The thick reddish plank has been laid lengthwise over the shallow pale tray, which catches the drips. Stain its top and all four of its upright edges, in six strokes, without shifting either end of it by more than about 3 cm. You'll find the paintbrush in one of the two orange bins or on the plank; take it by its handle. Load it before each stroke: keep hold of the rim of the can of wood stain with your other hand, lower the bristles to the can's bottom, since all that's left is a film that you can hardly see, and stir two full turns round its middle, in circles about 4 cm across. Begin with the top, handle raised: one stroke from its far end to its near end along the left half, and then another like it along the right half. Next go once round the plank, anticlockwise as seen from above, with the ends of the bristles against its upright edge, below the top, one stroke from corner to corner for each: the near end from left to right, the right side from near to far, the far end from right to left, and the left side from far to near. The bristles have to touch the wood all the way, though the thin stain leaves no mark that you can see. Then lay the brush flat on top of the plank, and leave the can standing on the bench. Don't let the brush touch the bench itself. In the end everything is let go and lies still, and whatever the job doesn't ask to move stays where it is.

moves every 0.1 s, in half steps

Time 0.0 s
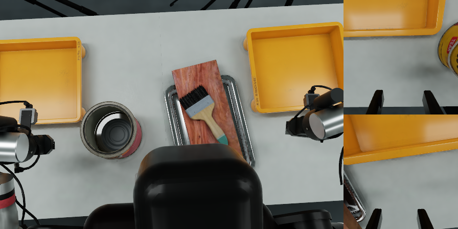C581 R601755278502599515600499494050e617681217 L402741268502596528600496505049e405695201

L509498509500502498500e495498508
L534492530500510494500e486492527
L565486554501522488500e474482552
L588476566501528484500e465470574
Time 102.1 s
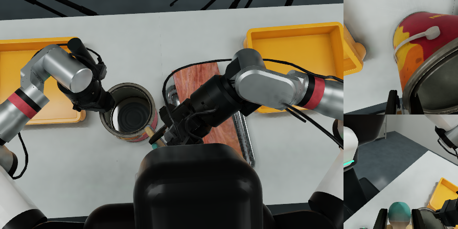C581 R493684260426535442434480572033e599656271 L447741295521598498597479489010e403666255

R529558462504482494490e507510492
R561604420507466488490e513518487
R592628382507452488490e519522479
R614626357501444492490e524524474
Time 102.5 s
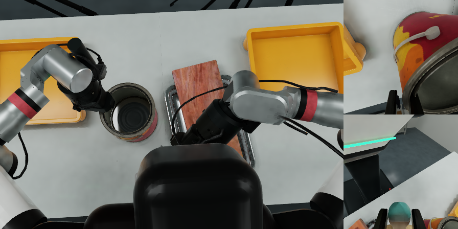C581 R507705242447542427416481550033e602659268 L447741295521598498597479489010e403666255

R622604348494442498490e524522474
R618574353490446503490e522520473
R600544378488456505490e518514477
R563520422492472503490e511508485
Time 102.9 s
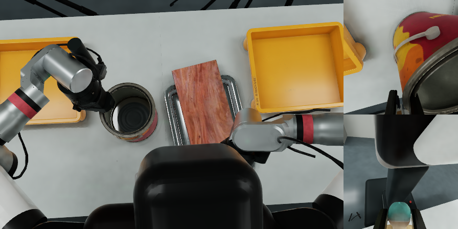C581 R528719216475537411404480519033e606662264 L447741295521598498597479489010e403666255

R526506470496490502490e504504494
R507500492
hold
hold
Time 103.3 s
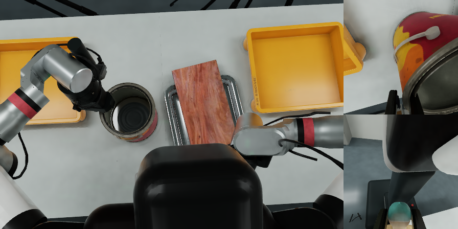C581 R530719214477536410403480517033e606663263 L447741295521598498597479489010e403666255

hold
R500512500
R498524500
R498530500500500498490
R500522500
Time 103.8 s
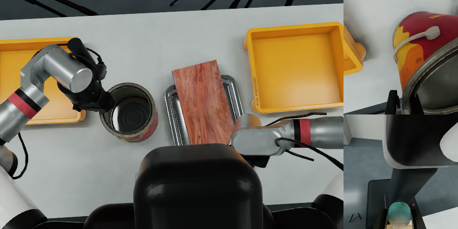C581 R530723214477536410403481517033e605665263 L447741295521598498597479489010e403666255

R494520504502498496490
R488522505504496494490
R486524507506494494490
R486526507506494494490
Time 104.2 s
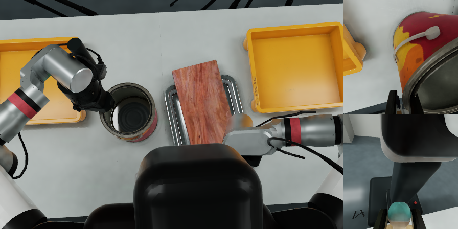C581 R528728215481539410402484514033e601668266 L447741295521598498597479489010e403666255

R487522507504494494490
R488516501515492491490
R488514497525488488490
R505504492518488495490
